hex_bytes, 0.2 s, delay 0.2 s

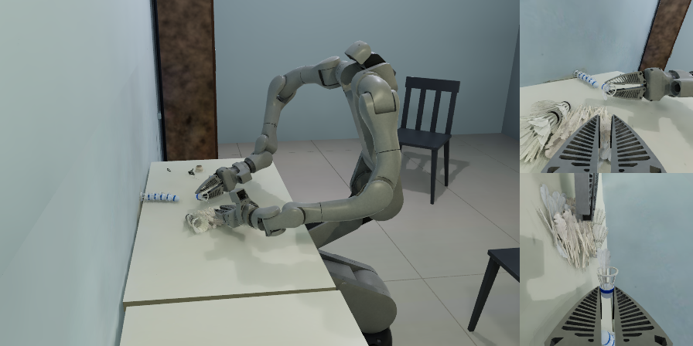R -232 764 1842, -72 22 -66, -30 -95 1, 20. L -148 775 1721, -56 25 79, 77 -18 61, 19. Camera 816, 0 34 94, 100 0 0

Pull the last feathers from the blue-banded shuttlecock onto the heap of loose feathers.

800800800800800800FFF85C80D8897CE87065FD4C
